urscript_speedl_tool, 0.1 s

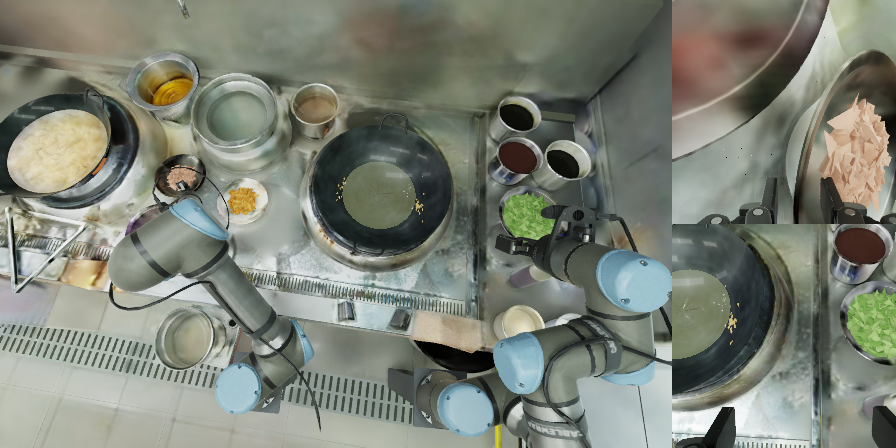R 409 725 228, 4 88 48, 100 0 -10, 88. L -547 1164 555, -37 70 61, -36 -72 60, 32. Camera 1207, 0 94 35, 100 0 0

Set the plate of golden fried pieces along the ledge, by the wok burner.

speedl(in_tool([0.000, 0.000, 0.000, 0.00, 0.00, 0.00]), a=5) # right
rq_move(0) # right
speedl(in_tool([0.009, 0.036, -0.259, 0.00, 0.00, 0.00]), a=5) # left
rq_move(163) # left
